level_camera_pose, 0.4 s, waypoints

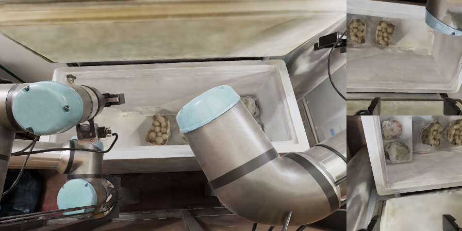R 486 525 432, -11 90 43, -99 -13 0, 88. L -218 524 254, -13 87 47, -99 -8 -14, 87. Camera 1529, -1 93 36, 100 1 0
R621631358489590543401487500088 L445631313487587547401492486087

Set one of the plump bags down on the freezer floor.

R608670363474594523409468528088 L466669315458585533413472460087
